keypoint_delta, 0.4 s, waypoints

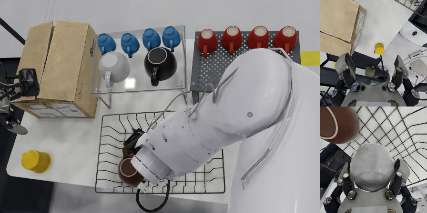R -126 811 140, -9 99 9, 70 -1 72, 103. L -502 623 257, 9 100 3, 36 0 -93, 106. Camera 887, -17 91 37, 98 18 0

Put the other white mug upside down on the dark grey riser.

R540440578505499560519499452 L500500500502500496499500504
